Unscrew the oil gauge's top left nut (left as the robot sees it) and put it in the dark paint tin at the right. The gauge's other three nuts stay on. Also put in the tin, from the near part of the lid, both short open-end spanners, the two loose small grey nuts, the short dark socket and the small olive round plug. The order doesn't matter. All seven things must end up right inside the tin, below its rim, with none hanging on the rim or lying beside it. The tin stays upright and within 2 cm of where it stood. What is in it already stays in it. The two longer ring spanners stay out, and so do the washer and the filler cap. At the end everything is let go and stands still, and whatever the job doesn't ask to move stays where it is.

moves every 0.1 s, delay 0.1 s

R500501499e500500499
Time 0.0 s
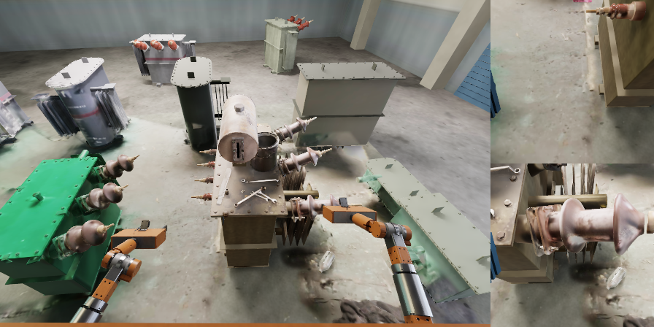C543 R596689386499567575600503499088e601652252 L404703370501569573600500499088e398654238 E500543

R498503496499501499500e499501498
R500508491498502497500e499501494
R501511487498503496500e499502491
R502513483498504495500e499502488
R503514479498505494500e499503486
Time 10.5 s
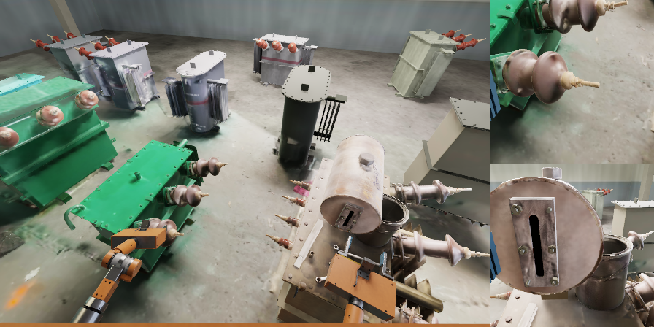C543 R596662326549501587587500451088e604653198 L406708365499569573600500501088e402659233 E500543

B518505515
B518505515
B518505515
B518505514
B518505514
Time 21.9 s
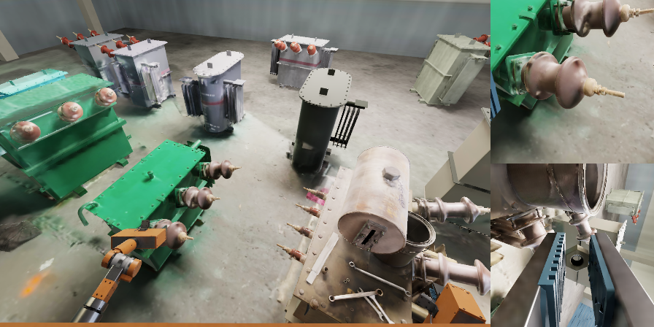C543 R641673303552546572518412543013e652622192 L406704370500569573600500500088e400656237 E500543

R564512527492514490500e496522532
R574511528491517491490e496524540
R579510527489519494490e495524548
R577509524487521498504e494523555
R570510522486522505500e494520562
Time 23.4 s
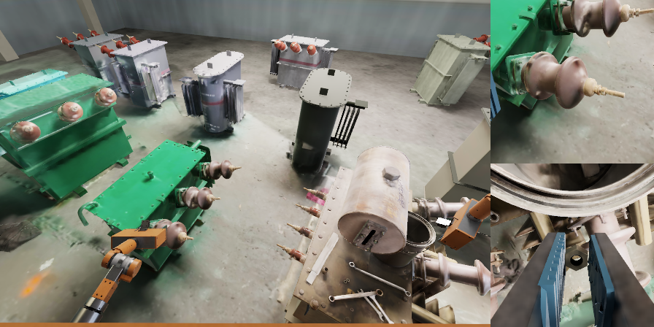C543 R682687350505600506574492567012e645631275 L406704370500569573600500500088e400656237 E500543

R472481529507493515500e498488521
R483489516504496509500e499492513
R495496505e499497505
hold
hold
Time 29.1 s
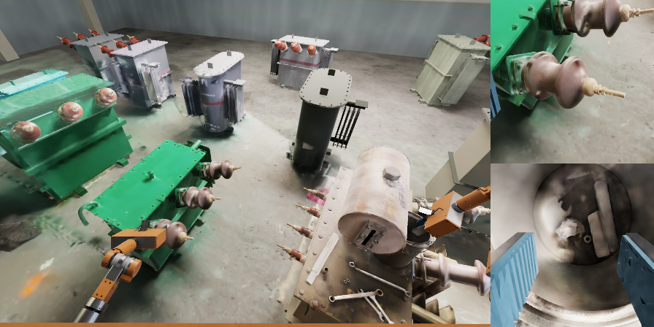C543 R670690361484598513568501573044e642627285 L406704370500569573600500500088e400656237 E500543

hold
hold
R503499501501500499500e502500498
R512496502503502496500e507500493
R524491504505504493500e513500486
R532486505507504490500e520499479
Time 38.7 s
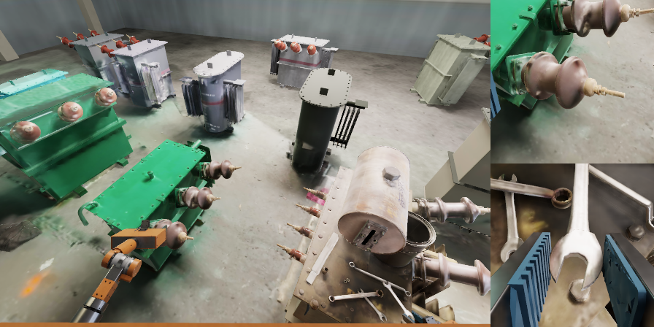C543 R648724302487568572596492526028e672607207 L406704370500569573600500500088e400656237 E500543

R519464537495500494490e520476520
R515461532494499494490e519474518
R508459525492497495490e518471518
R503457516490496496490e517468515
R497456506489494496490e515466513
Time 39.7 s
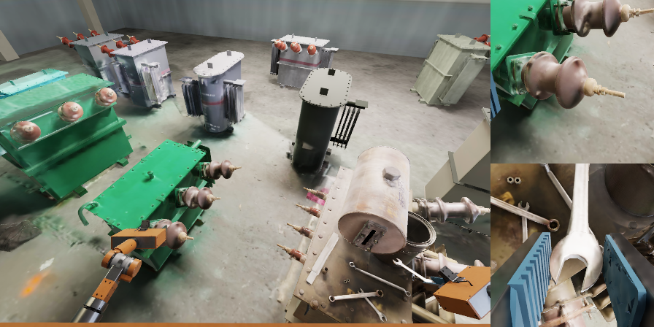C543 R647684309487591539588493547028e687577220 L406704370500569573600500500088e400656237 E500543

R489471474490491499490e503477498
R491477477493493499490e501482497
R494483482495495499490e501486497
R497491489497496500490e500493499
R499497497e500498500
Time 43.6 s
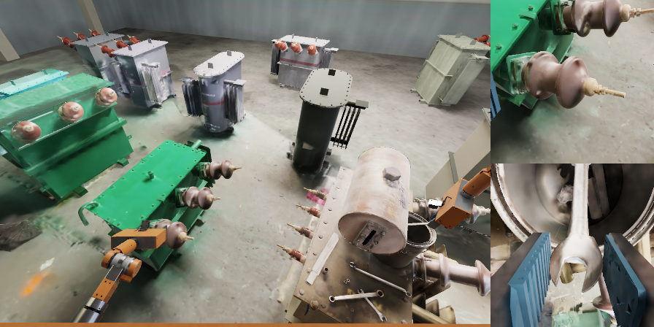C543 R674677358498600502569500572028e654618283 L406705370500569573600500500088e400656237 E500543

R499514500
R498513501500500501490
R498513501
R498513502502500502490
R498513502503500503490
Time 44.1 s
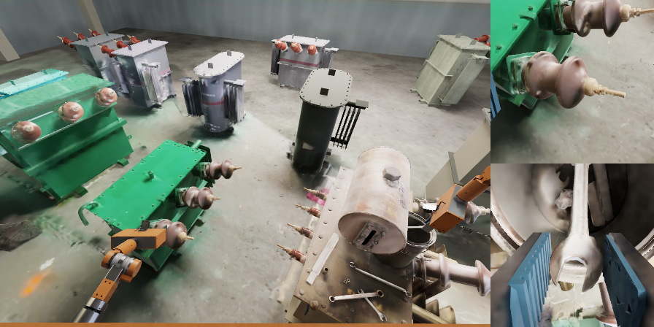C543 R674683359496600503569500572028e653620282 L406705370500569573600500500088e400656237 E500543

R498514501
R498513501501500502490
R498513501
R499513500
R499513500
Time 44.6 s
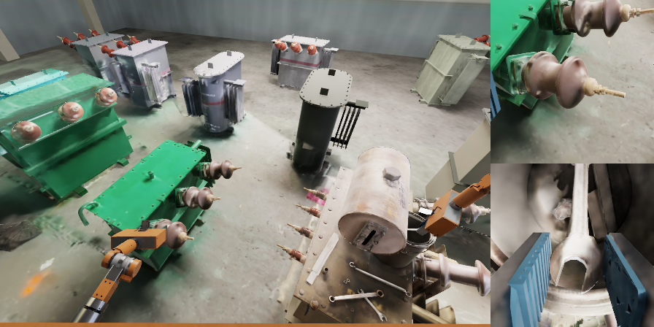C543 R673691360493600506569501572028e652622281 L406705370500569573600500500088e400656237 E500543

R499514501
R498513501
R498513500
R499513500498500498490
R499514500497500497490
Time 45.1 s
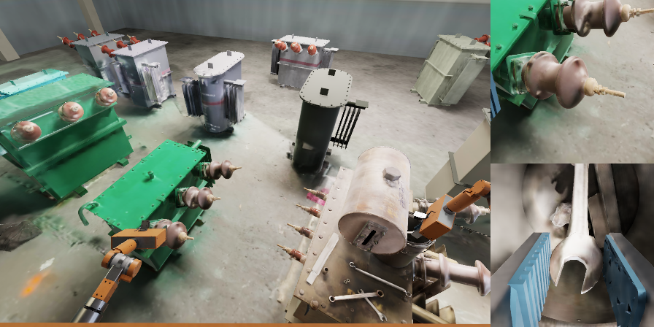C543 R672698360493600505569501572028e650623282 L406705370500569573600500500088e400656237 E500543

R498511501498500498490
R498508501498500498490
R499505501499500499516
R499501501500500500516
R500500500500500500512
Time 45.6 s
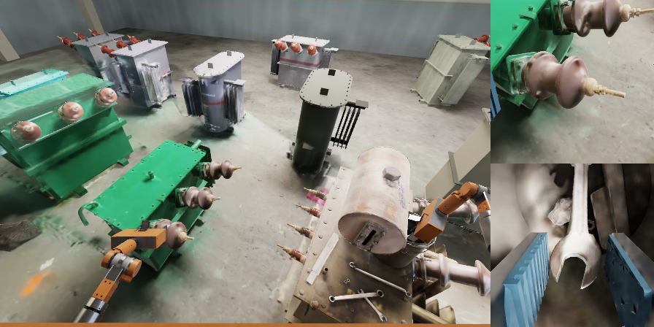C543 R672702360497600502569501573036e648623285 L406705370500569573600500500088e400656237 E500543

hold
hold
hold
hold
R498497502503500503500
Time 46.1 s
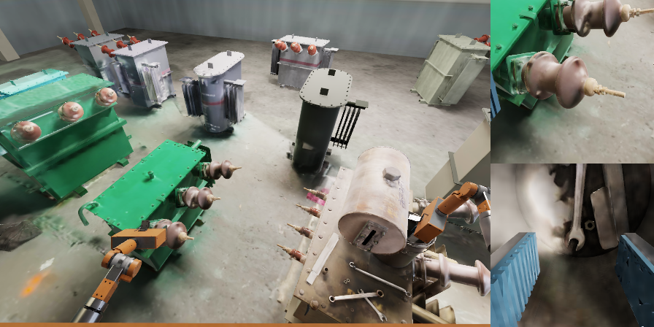C543 R672702360497600502569501573043e648624284 L406705370500569573600500500088e400656237 E500543

R496495504506500506500
R496493504507500508500
R495491504508500509500
R498489502505500505500
R501489499
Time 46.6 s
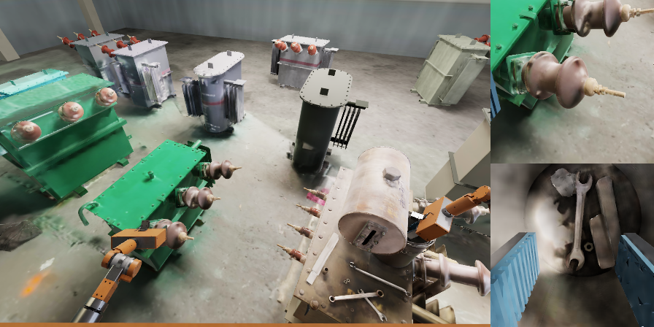C543 R669698362484598514569501573043e650624280 L406705370500569573600500500088e400656237 E500543

R502488499500500500490
R502487499500500500490
R502487499501500500490
R502487499501500500493
R502490498
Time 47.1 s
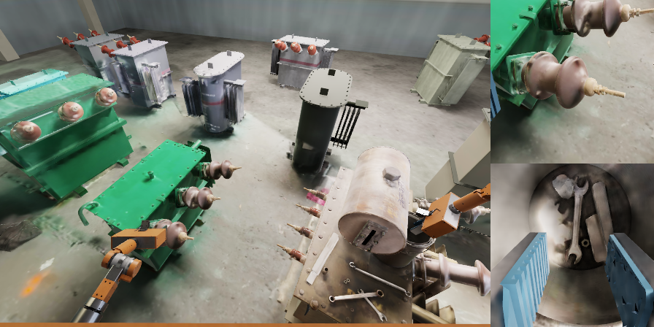C543 R670692362484598514568500573031e652624279 L406705370500569573600500500088e400656237 E500543

R501492500
R501495500
hold
hold
hold
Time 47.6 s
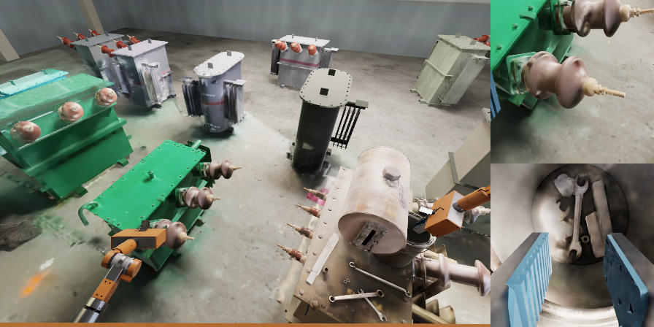C543 R670689361484598514568500573029e653624277 L406705370500569573600500500088e400656237 E500543

hold
R500499498e501501498
R498496493502502502500e503504488
R497491485504504504500e506508475
R497485476505505504500e509510464
R496481468505504504500e511509456
R495476462505503504500e513506451
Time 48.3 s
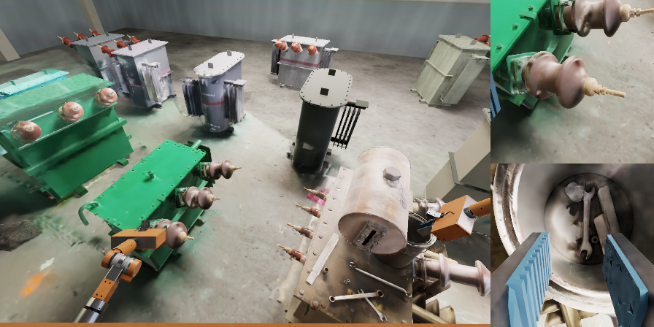C543 R668683355479595522573500569029e656626266 L406704370500569573600500500088e400656237 E500543

R493471460505503504500e513502450
R490469458504502503500e512498451
R489470459503500501500e511495455
R489474464e510493463
R490480472501499500500e508493473
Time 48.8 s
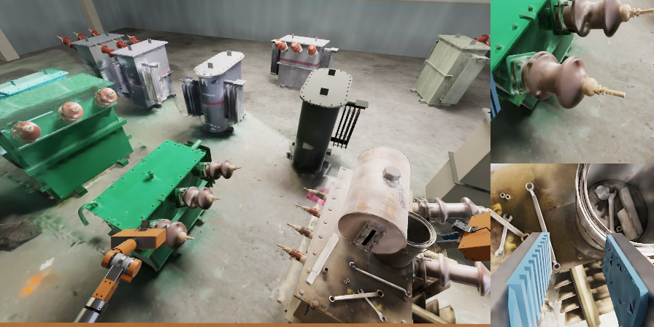C543 R663666334475592531575498566029e662627242 L406704370500569573600500500088e400656237 E500543

R494488483e504495484
R498497493e502498495
hold
hold
hold
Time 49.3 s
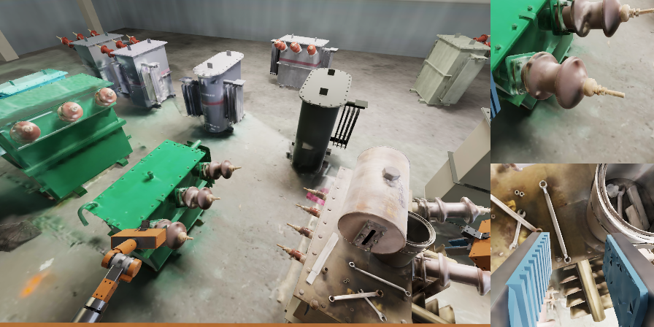C543 R661661328474591531574498567029e663625234 L406704370500569573600500500088e400656237 E500543

hold
R497504500500499501500e499501500
R488513501502496504500e494506496
R477526501505494508500e487513489
R468538499507494512500e480519483
R463546496508495514500e474521477
R461552492509497514500e470522472
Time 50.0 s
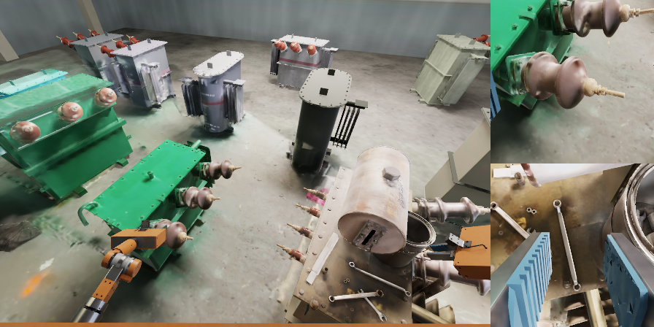C543 R650673329459584537569501573029e657631228 L406704370500569573600500500088e400656237 E500543

R462557486510500513500e465522466
R467559479510504512500e462519462
R474560473509509510500e460515460
R479562464506512507500e460511459
R485559459503512504500e462506462
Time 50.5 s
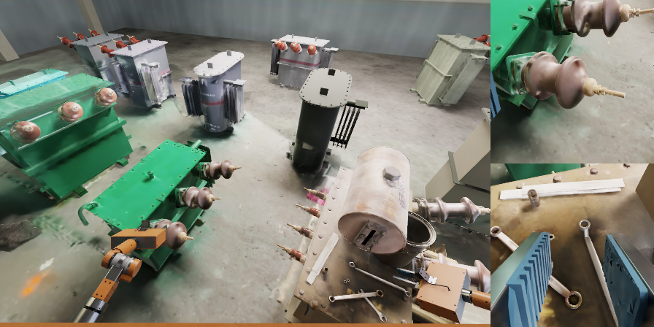C543 R634704320448565556574501568029e638640211 L406704370500569573600500500088e400656237 E500543

R490555456500512501500e466502466
R493546458499511499500e471500471
R494535464498508499500e478499478
R496520477498505500500e487499488
R498508491e495500495
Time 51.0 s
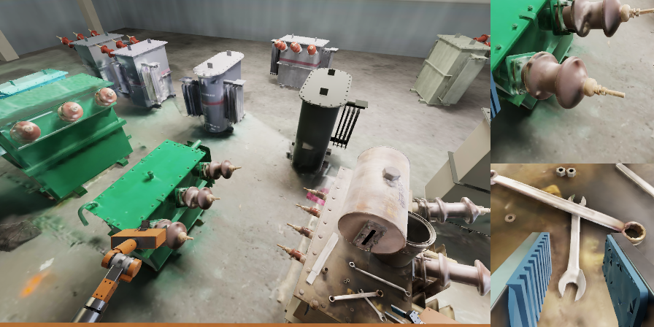C543 R630728300459564565585501552029e623641195 L406704370500569573600500500088e400656237 E500543

R500502498
hold
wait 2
R498503503
R497506505
R496509506
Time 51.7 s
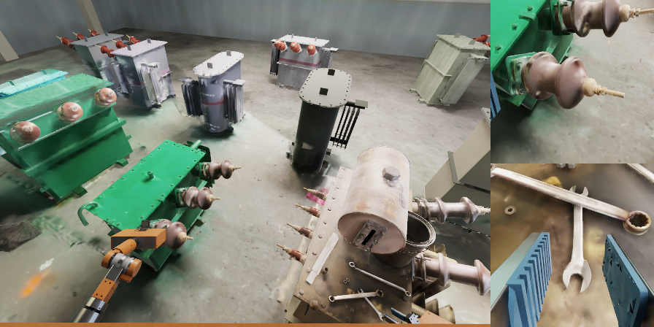C543 R630729299460564565586501551029e622641195 L406704370500569573600500500088e400656237 E500543

R496510507
R496510508
R496510508
R495510508
R495511508
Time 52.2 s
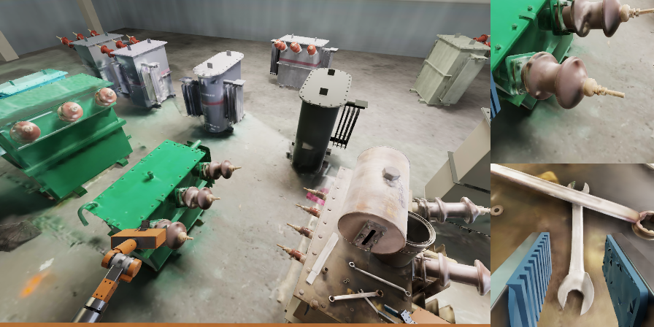C543 R628735303460564566586501551029e620644200 L406704370500569573600500500088e400656237 E500543

R496510507
R497509505
R498508503
R498506503
R499504502
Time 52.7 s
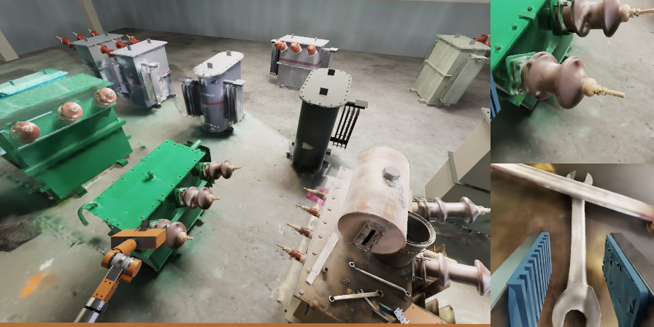C543 R626740306460564565586501551029e619647205 L406704370500569573600500500088e400656237 E500543

R499503502
R499502501
hold
R500501500501500499472
R500501500501500499472
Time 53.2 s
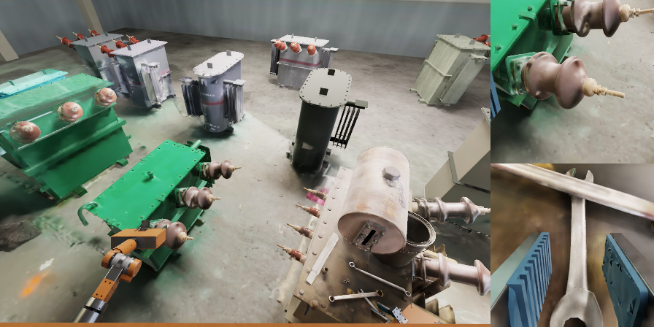C543 R626741306460564566586501551023e619647206 L406704370500569573600500500088e400656237 E500543

R500500500500500500482
R500500500500500500493
R500500500500500500493
R500500500500500500493
R502500497
R503500493
R504500491
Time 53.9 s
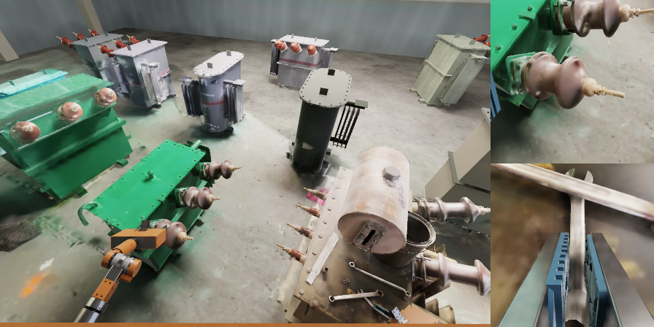C543 R626741306461564566586500551009e618647206 L406704370500569573600500500088e400656237 E500543

R504500491
R504500491499500499493
R505500491
R504501491
R504501491
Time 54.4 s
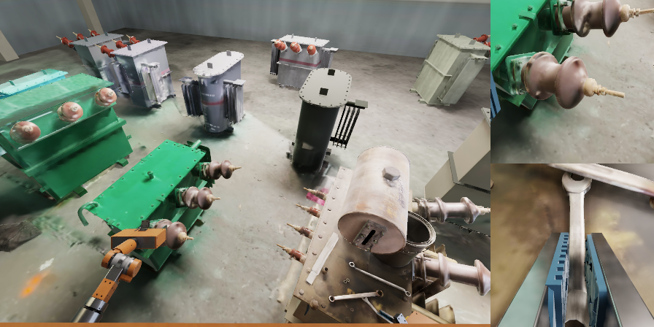C543 R628741301461565566586500551009e619646203 L406704370500569573600500500088e400656237 E500543

R504499492
R504499492499500500493
R503500495
R502495497
R501490497
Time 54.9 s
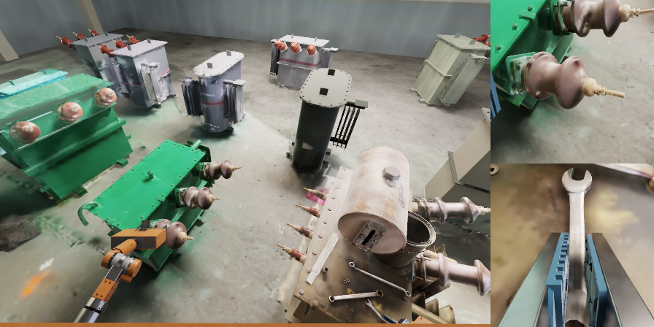C543 R630740297461565565586500551009e620644200 L406704370500569573600500500088e400656237 E500543

R501488497
R501488497
R502488496
R502489496
R501494498
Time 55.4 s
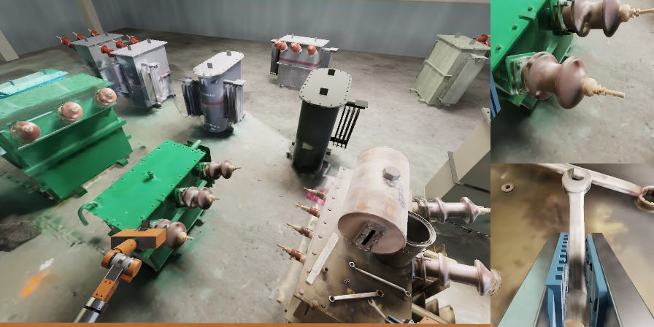C543 R630733296461565565586501551009e621642196 L406704370500569573600500500088e400656237 E500543

hold
hold
hold
R501497504500499500493e504500502
R505485515501496501493e512500508
R510471528501493501493e522499516
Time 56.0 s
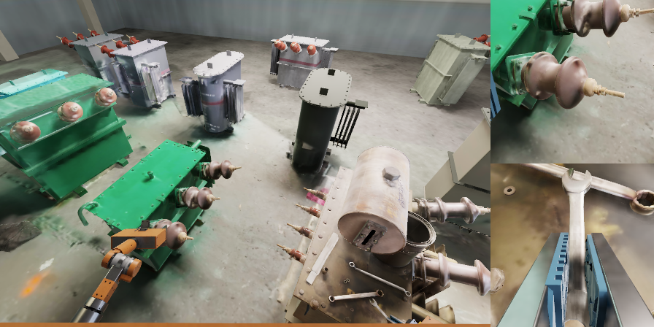C543 R631732297460565564585501553009e623641196 L406704370500569573600500500088e400656237 E500543

R515458538500491500493e530497522
R519447541499490499493e537494527
R524440540498489497493e542490531
R528438535495489495493e545485534
R533435530492491492493e547480535
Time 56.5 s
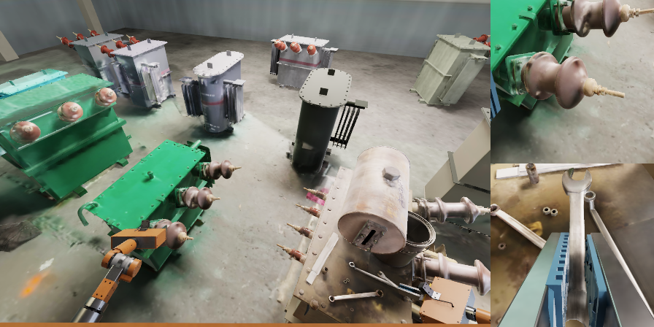C543 R641702317449569551573503569009e643636210 L406704370500569573600500500088e400656237 E500543

R537436522490494489493e544476532
R540438515490498487493e541473529
R540442510491501487493e536471524
R538448504491503487493e531472520
R535455501493504487493e524475516
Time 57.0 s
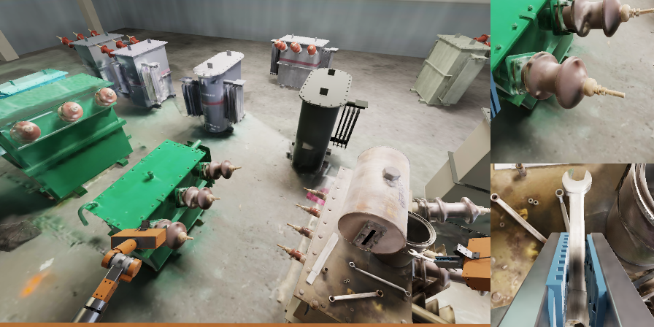C543 R659674324462586535571503571009e662625224 L406704370500569573600500500088e400656237 E500543

R526467499495504490493e517481511
R515480500497503495493e510489506
R506492501e504496503
R501498501
hold
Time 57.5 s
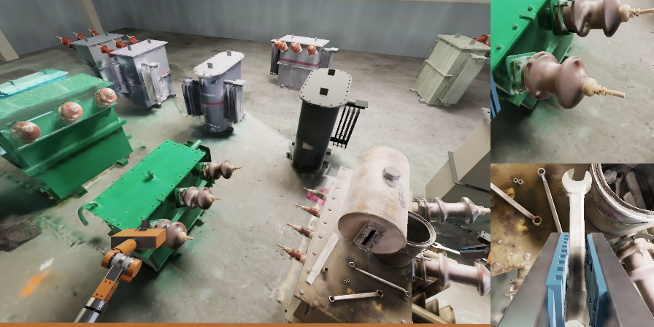C543 R668661324474592530574499567009e669618230 L406704370500569573600500500088e400656237 E500543

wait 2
R504504504500501499493e498503504
R512514516500502498493e493511516
R517526530499503498493e486518534
R517534541498503498493e481521550
R510535549497500497493e476519563
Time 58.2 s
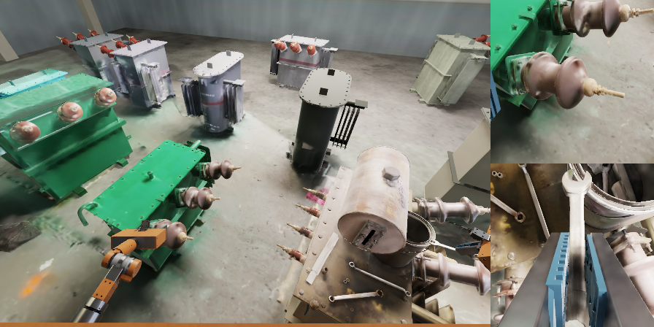C543 R674670332478593529576498564009e665622240 L406704370500569573600500500088e400656237 E500543

R499532553495497497493e474511571
R491527551493494497493e474502572
R485515549494492497493e476494567
R485507540495493497493e481490553
R489502524497496498493e488492532
